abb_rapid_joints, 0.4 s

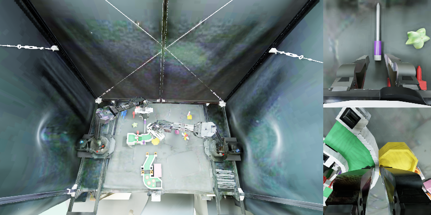R joints -13 30 -17 12 69 118, 60 56 93, -16 16 -97, -68 -73 -1, 6. L joints 44 26 1 -14 72 -45, 245 137 47, -29 -3 -96, -6 100 -1, 30. Camera -234 9 1226, 45 -1 -90, 2 -100 2
T_ROB_R: MoveAbsJ [-12.6,30.4,-16.7,12.5,68.8,117.5], vmax, fine, tool0;
T_ROB_R: g_MoveTo 6.0;
T_ROB_L: MoveAbsJ [43.9,26.3,0.8,-14.3,72.4,-45.3], vmax, fine, tool0;
T_ROB_L: g_MoveTo 29.7;

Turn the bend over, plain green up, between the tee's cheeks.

T_ROB_R: MoveAbsJ [-12.7,30.8,-14.8,12.5,66.4,116.2], vmax, fine, tool0;
T_ROB_R: g_MoveTo 0.0;
T_ROB_L: g_MoveTo 30.3;
